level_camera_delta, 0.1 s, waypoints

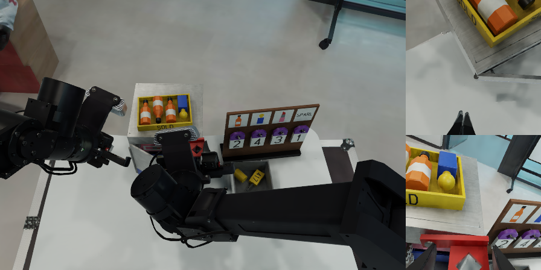R -11 572 371, 12 31 94, 96 -26 -4, 46. L -179 554 358, 24 84 48, 89 0 -45, 0. Camera 780, 1 82 58, 100 -1 0

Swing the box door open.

R503497500503503501501 L499500500499500500500
